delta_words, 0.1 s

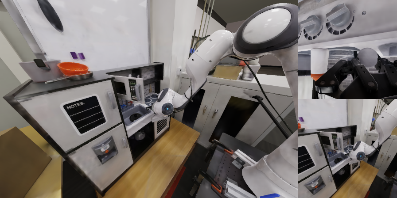R 6 447 653, -25 52 82, -96 0 -29, 35. Camera 464, -2 48 88, 100 4 0

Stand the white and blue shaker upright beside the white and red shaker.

R right 3 down 2 near 3 tipaway 0 close 29
